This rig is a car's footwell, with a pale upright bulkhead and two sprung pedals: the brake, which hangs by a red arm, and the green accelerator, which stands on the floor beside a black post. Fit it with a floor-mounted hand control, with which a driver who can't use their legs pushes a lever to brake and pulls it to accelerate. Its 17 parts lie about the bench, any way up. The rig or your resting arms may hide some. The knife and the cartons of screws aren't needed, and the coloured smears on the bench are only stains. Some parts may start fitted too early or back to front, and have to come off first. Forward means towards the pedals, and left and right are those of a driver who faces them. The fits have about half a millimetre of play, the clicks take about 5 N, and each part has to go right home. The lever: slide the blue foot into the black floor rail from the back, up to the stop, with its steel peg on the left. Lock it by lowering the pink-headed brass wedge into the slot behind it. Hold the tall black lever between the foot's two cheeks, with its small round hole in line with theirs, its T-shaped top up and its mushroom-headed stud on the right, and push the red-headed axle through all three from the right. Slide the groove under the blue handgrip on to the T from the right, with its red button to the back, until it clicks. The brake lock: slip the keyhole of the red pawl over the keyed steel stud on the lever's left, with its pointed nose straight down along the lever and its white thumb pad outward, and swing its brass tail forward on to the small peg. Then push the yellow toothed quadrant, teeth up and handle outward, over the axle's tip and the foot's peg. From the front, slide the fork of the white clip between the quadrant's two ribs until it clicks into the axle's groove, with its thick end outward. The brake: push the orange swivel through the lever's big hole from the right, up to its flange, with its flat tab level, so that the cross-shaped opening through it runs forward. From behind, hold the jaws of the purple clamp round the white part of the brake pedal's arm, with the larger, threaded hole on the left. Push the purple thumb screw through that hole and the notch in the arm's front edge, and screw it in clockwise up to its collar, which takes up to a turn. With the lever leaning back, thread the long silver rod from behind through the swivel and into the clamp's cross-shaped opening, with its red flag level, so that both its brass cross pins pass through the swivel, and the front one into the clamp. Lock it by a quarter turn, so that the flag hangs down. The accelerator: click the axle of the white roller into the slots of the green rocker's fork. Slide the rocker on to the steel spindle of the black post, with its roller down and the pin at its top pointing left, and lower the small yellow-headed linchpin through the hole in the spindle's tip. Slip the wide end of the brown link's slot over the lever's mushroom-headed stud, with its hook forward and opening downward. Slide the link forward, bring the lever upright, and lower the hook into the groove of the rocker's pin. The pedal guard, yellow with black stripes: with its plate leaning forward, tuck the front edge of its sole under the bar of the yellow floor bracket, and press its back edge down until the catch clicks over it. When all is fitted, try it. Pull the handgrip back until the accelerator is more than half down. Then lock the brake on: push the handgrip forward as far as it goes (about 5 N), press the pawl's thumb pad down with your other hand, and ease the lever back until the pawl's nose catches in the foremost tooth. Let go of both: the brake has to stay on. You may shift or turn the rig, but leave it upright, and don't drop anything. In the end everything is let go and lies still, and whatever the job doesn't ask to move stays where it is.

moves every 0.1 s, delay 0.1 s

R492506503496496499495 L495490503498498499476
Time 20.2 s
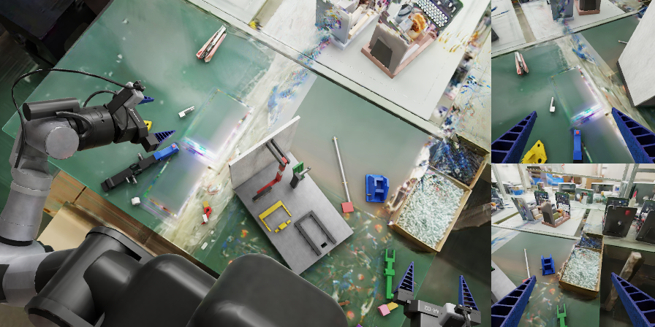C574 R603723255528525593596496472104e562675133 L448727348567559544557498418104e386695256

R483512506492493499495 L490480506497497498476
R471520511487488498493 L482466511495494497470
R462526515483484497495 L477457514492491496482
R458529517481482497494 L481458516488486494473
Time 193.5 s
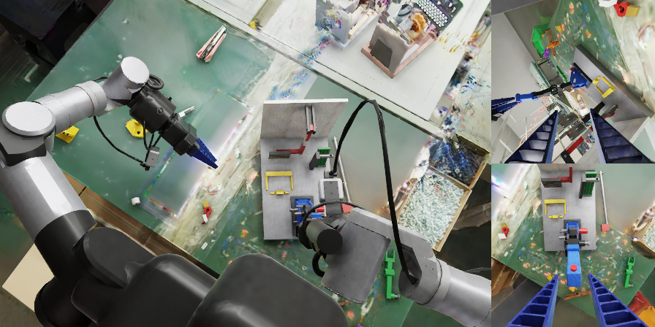C574 R539713277499595532600500503043e594649227 L480735317566552446486579560045e403663307

R500513503
R500507502
R500506502
R500507503
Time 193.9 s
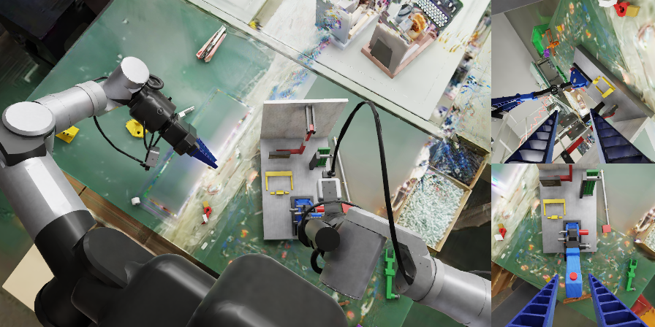C574 R539717278499595532600500503043e594651227 L480735317566552446486579560045e403663307

R500508503
R500506502
R499506502
R499507502
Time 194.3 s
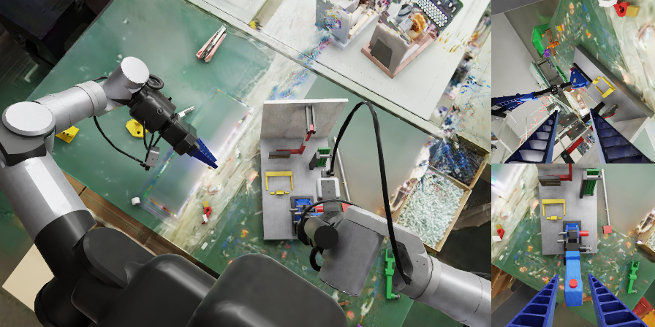C574 R539720279499595532600500503043e594652227 L480735317566552446486579560045e403663307

R500506502
R500503501500500500460
R500501501500500500460
R500500500500500500471
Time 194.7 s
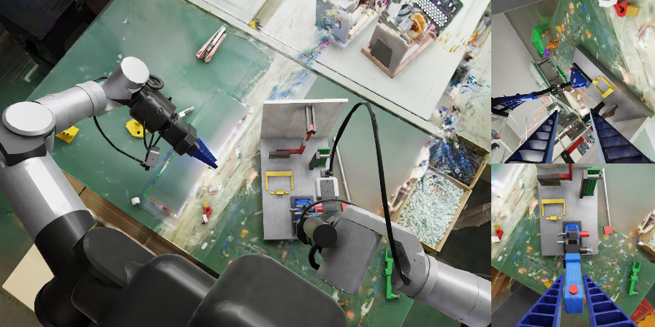C574 R539721279499595532600500503020e594653228 L480735317566552446486579560045e403663307

R500500500500500500481
R499500500500500500481
R500500501500500500481
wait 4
R505500501
R510500501
R509500500
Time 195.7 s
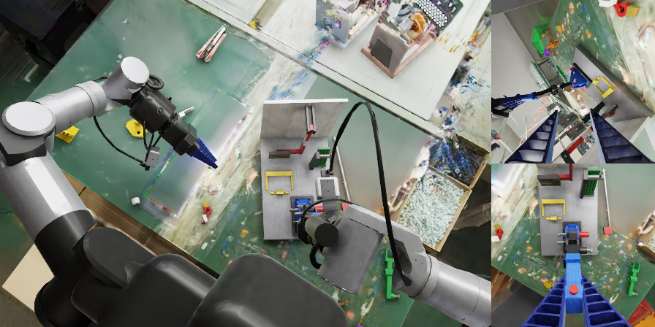C574 R540721280498595531600501504020e595653227 L480735317566552446486579560045e403663307

R510500501
R512500501
R513501501
R513501501
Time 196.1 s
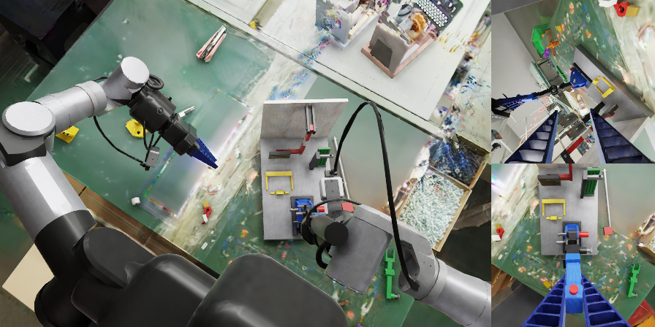C574 R542721279496595532600502505020e596653224 L480735317566552446486579560045e403663307

R513500501
R515500502
R516500502
R515500501
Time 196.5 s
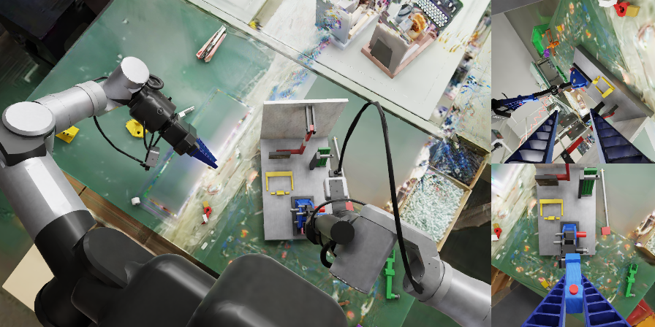C574 R544721280497595531600501505020e597653223 L480735317566552446486579560045e403663307

R511500501
R503500500
hold
hold
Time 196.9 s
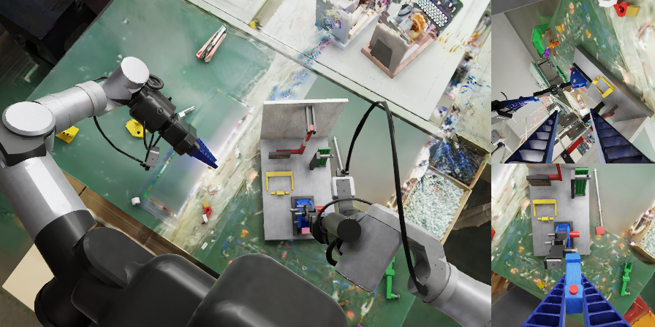C574 R547721280499595531600500504020e598652220 L480735317566552446486579560045e403663307

R505492508506499500490
R508485516511498501490
R511473526517497501490
R513464533523496501490
R510456534525494501490
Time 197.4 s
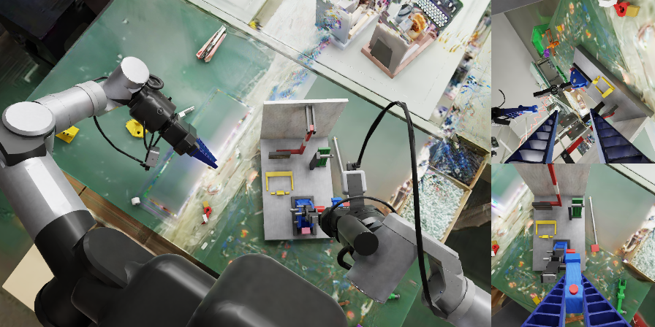C574 R552710291496584554600499508020e601650212 L480735317566552446486579560045e403663307

R507454532524493501490
R503451529524491500490
R501449525524490500490
R496446520524489499490e503501473
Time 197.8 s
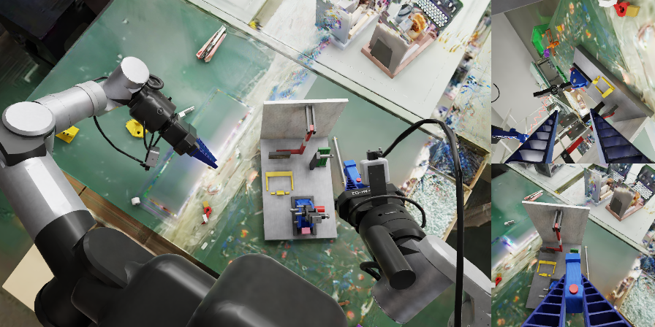C574 R554690304487560579598494520020e603647200 L480735317566552446486579560045e403663307

R494446515523489498490e502502476
R488445508523487497490
R486444504523485496490
R482447497522484495490
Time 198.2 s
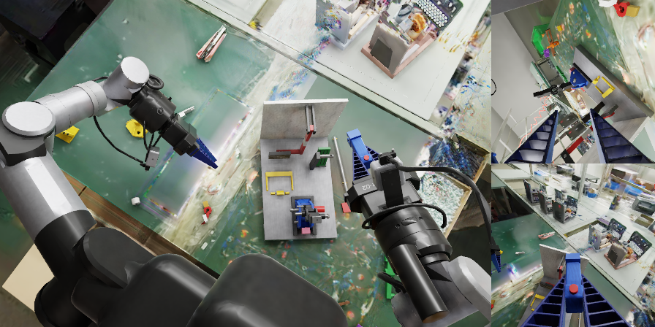C574 R549666308472531591591480535020e603645189 L480735317566552446486579560045e403663307

R481450492521484494490
R476456485521483492490
R474461481520483492490e495483482
R471470476518482490490
